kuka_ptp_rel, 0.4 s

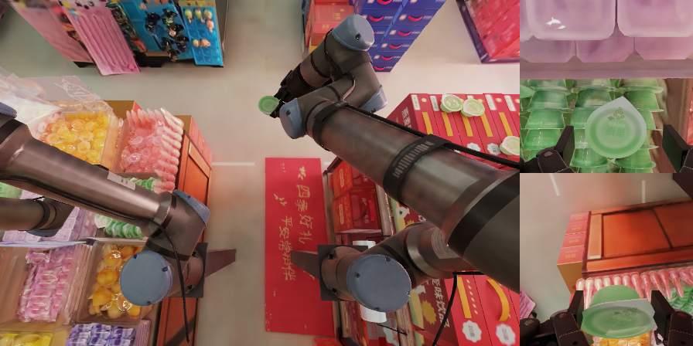R joints -63 -97 -118 -37 113 129, 494 -37 424, 6 48 -88, -99 15 1, 60. L joints -21 -131 -122 -16 90 -23, 304 668 110, 0 0 -100, 100 1 0, 77. Camera 74 -6 1017, 32 2 -95, 2 -100 -2

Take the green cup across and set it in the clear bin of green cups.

R: PTP_REL {A1 2.19, A2 -0.08, A3 0.57, A4 -1.06, A5 1.30, A6 -2.72}
R: GRIP(45.6)
L: GRIP(76.6)
